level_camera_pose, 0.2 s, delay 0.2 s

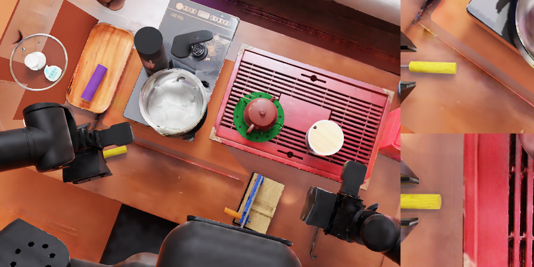R 332 1235 -5, 4 99 10, 95 0 -31, 42. L -264 1192 138, 10 99 3, 24 1 -97, 39. Camera 1252, 0 99 16, 100 0 0
R583809249504599510595500469042 L434798284510599503524501403039

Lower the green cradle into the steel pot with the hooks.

R583809249504599510595500468000 L434798284510599503524501403040
